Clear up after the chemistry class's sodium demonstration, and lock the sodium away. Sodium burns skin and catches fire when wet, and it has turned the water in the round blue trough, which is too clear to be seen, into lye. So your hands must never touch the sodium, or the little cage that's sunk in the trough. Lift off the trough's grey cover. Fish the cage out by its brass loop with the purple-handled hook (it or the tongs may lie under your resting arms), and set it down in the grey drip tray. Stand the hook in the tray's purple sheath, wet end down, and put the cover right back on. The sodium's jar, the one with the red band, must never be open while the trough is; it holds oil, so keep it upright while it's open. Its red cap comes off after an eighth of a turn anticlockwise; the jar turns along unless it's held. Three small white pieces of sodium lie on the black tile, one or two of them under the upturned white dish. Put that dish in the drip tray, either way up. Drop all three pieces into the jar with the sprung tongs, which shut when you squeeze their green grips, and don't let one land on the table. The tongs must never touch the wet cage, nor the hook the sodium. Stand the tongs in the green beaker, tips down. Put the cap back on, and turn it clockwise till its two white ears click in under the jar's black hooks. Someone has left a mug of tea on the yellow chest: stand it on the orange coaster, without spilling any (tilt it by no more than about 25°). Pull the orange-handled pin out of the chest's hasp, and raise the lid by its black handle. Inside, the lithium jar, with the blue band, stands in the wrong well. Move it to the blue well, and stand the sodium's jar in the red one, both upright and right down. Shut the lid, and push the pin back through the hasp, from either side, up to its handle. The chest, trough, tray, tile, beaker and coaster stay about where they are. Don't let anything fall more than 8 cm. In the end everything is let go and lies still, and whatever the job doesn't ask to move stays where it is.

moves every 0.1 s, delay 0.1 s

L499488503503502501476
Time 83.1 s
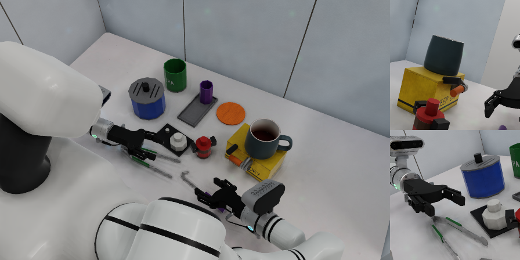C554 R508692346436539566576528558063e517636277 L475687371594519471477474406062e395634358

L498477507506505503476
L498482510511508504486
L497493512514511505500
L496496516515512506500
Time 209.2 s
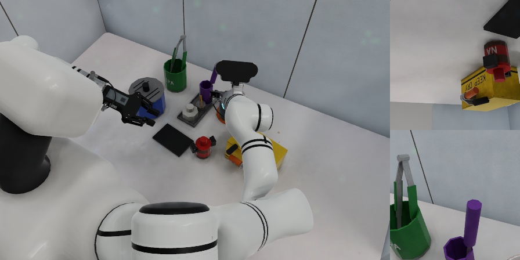C554 R520676414490562578599516500025e529624295 L476658376588541476526499597027e360618364

R499497469507512514500
R498496469507512514500
R498495470508512513500
R499496469507512514500
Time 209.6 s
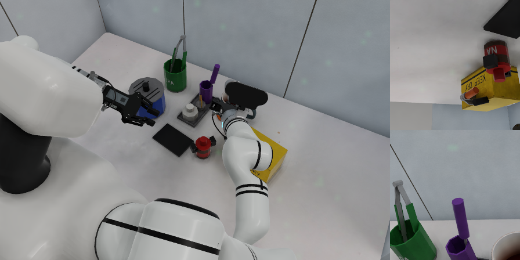C554 R520673402492550586593536487025e523633277 L476658376588541476526499597027e360618364

R498498469507512514500e480506458
R499497470508512514500e481502459
R503498469507511513500
R503498469507512514500
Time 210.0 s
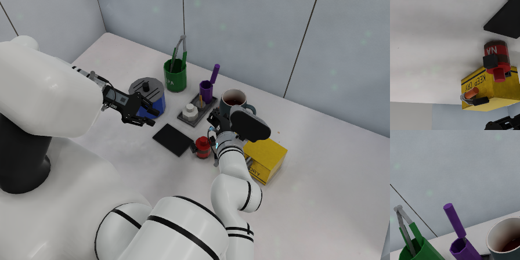C554 R519671390498539592580555478025e514636260 L476658376588541476526499597027e360618364

R503500468507512513500
R503501468508512513500
R505502468508512513500
R506504469507513514500
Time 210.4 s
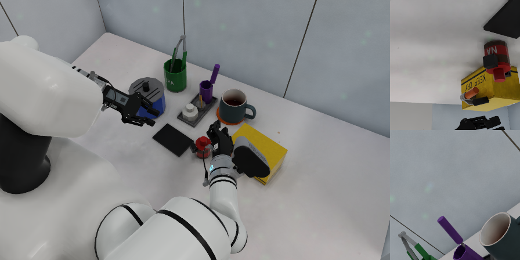C554 R518670378506528596564573475025e508633246 L476658376588541476526499597027e360618364

R507506471507513513500
R506508474507512513500
R507510477507511512500
R506512480508511512500
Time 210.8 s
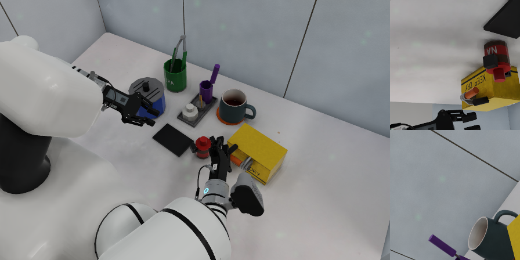C554 R519672366518520596542587474025e509630239 L476658376588541476526499597027e360618364

R505515483508512512500
R504516487508512512500
R503517492507510511500
R503516495506508509500
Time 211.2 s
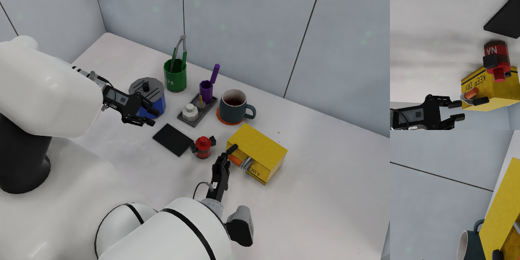C554 R522680359531515594520595478025e506632242 L476658376588541476526499597027e360618364

R502511498505506507500
R500506500503504504500
R500505501503503503500
R500506500503503503500e500505513
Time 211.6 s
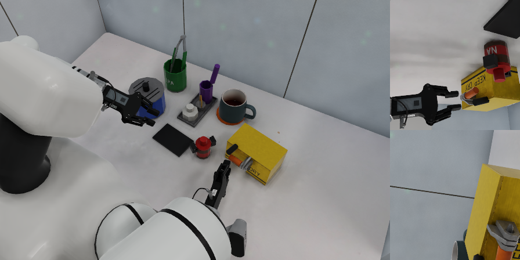C554 R523685357537513592509598483025e503634246 L476658376588541476526499597027e360618364

R500506501502503503500
R502505501502503503500
R501505500502502502500
R501504500502502502500
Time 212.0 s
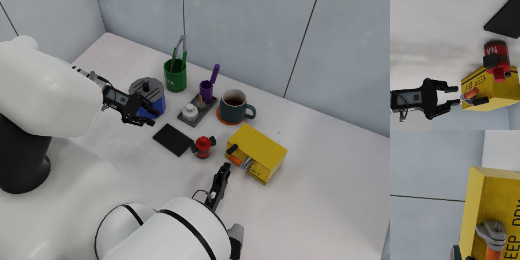C554 R523688357540512591505599485025e502636250 L476658376588541476526499597027e360618364

R500504501502502503500
R500503501502502502500
hold
Re504501503
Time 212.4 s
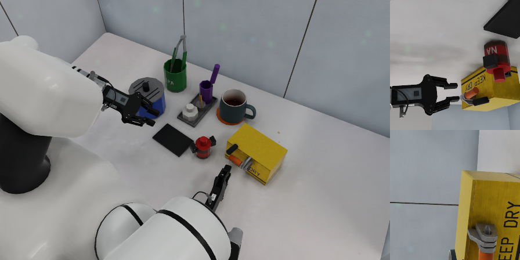C554 R524689357542511590502599487025e501637253 L476658376588541476526499597027e360618364

Re505500502
hold
hold
hold
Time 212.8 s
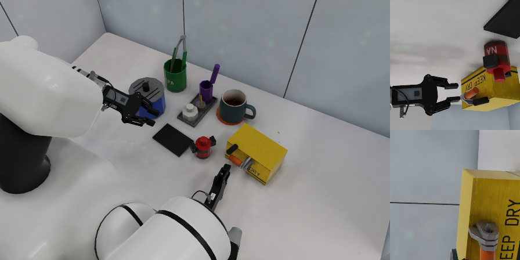C554 R523689357542511590501599488025e502637254 L476658376588541476526499597027e360618364

hold
R506501508
R511501517
R511500518
R508500516
R508501513
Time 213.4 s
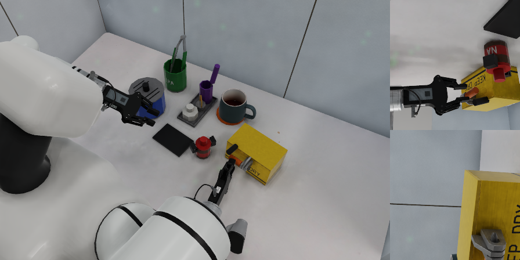C554 R527690362542511590502599487025e503638258 L476658376588541476526499597027e360618364

R506501511
R503500506
R500500502
R500500501500500501492
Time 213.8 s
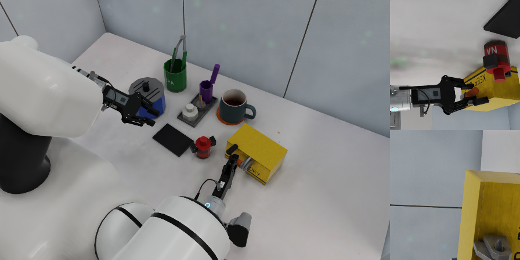C554 R529690365542511590502599487025e505638261 L476658376588541476526499597027e360618364

R500500501500500501492e504499501
R500500500500500500486
R501499500500500500488
R501500500500500500489
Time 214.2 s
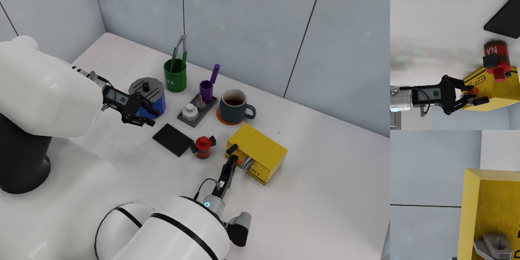C554 R529690366542511590501599488016e505638261 L476658376588541476526499597027e360618364

R501500500500501500494
R501500500500501500494
R497500503499500500494
R493501506
